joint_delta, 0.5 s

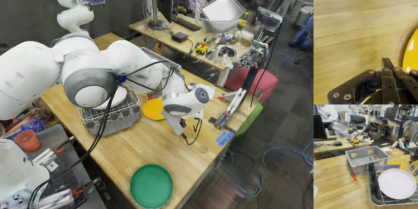R joints -20 57 9 -86 25 135 -36, 669 -60 37, 1 44 -90, -2 90 44, 0. Camera 200 -510 822, 44 55 -71, 78 -62 0

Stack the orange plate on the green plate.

R516504497508499509518522
